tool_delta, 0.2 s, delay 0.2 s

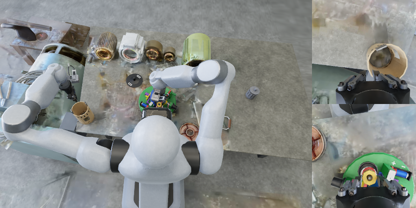R 35 1126 587, 2 100 2, -97 2 23, 37. L -514 1109 607, 0 100 0, 21 0 -98, 16. Camera 1291, 1 89 46, 100 -1 0

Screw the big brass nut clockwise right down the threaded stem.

R499502500500499455463 L500500500
